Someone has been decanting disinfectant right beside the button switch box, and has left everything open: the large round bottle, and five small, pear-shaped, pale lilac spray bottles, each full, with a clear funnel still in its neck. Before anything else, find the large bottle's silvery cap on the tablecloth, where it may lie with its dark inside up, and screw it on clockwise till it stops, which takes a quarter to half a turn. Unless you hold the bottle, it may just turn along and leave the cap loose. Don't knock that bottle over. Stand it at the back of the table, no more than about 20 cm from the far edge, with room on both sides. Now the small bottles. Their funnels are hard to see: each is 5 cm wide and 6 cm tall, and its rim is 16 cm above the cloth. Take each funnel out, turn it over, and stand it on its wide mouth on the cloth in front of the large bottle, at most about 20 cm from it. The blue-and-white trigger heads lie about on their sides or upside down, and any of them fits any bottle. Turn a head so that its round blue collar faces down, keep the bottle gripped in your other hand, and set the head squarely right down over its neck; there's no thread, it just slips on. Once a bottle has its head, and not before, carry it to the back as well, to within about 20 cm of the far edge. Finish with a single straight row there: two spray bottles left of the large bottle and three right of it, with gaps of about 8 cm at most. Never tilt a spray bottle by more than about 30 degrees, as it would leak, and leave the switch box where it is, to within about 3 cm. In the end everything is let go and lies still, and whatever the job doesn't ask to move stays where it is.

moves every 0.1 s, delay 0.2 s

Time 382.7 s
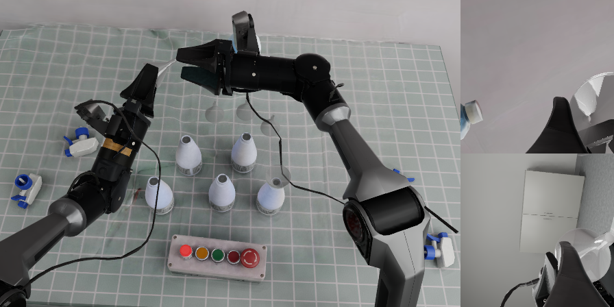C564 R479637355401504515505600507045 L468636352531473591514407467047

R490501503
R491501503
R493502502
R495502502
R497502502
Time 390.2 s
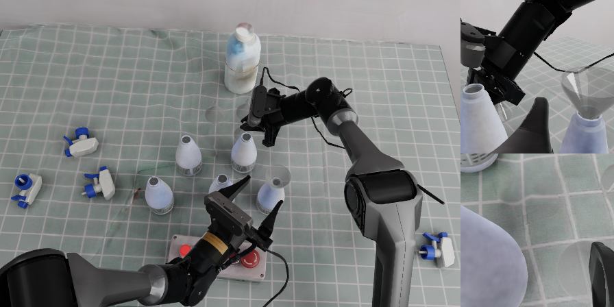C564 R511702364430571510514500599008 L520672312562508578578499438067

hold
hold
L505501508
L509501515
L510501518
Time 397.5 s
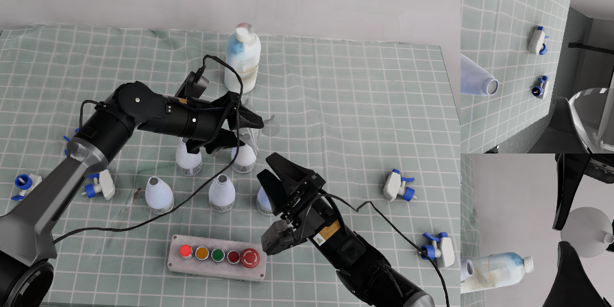C564 R516646314435497576517402511046 L513647329584553515550415519046

R493490508502500502500 L501501497
R493491508 L500501498
R493491508502500502500
R493491507502500502500
R495491505502500502500
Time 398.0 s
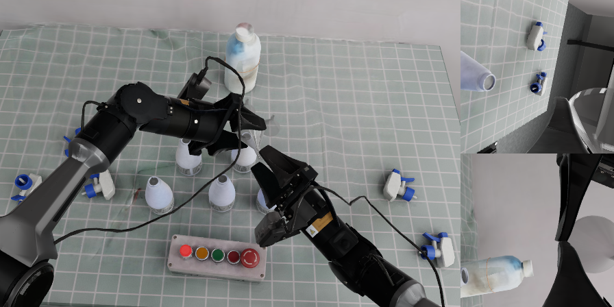C564 R514646317435497576517402511046 L513646328584552514550415519046

R497491503502499503500
R499492502502499503500
R499492502502499503500
R498493501
R499493501
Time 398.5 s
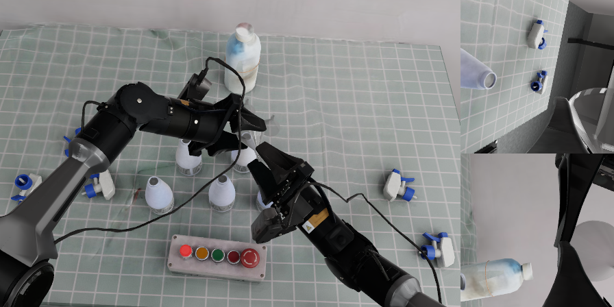C564 R513646317435497576518402511046 L513647328584553514550415519046

R499494501501500501460
R499495501501500501460
R500497501501500500474
R500500500500500500493
hold
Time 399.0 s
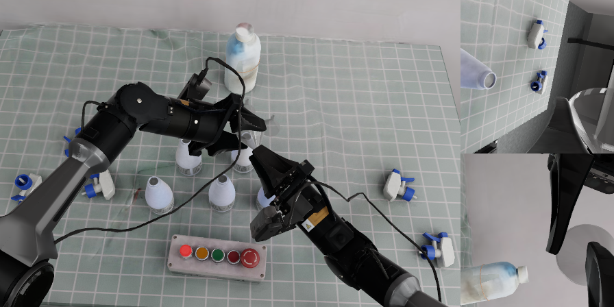C564 R512644318434495575519402510008 L513646328584552514550415519046

hold
hold
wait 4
L500500500500500500522
L500500500500500500522
L500500500500500500513
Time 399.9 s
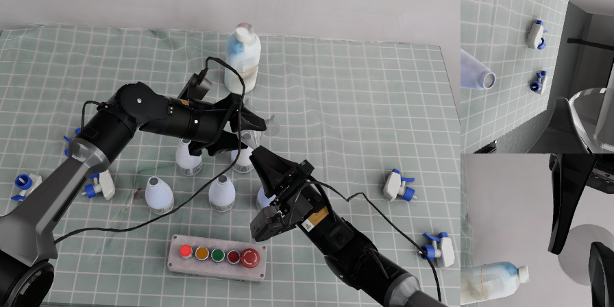C564 R512644318434495575519402510008 L513647328584552514550415519054

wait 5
L495497499
L491494498
L483489496
L477483494
R498504504496501500500 L469487495504501503530
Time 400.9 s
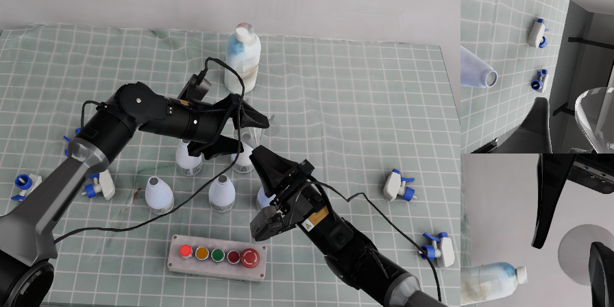C564 R512644318434494575519402510008 L512647327584553512550416520067

R496507509493501500500 L465494497507503506530
R492514517486503499500 L464510501510506511517
R489520524480504499500 L464521504513508514500
R491518519483503499500 L475516503510506511500
R491519519482503500500 L476518504510507512500
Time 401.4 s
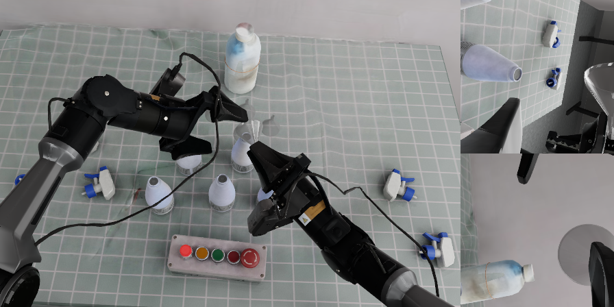C564 R510647323437504577519404521008 L498648328579560512560420509096

R489521520480504500500 L474521506511507513500
R491517516484504500500 L479517505509506510500
R490519517482504500500 L476522506509507511500
R489521520481504500500 L473525508510508513500
R491517516484503500500 L478521507508507511500
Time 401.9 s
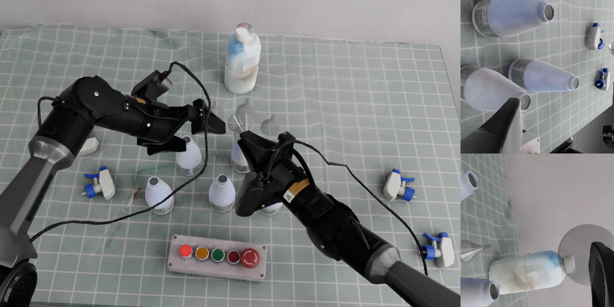C564 R507652330440519578520409537008 L490655330572568514569428495096

R491519516483504500500 L476523508508508512500
R489520518481505499500 L473525509508509513500
R491517515484504500500 L478520507506507510500
R491519516482505500500 L474522508506508512500
R490521518481506499500 L471523509507510513500
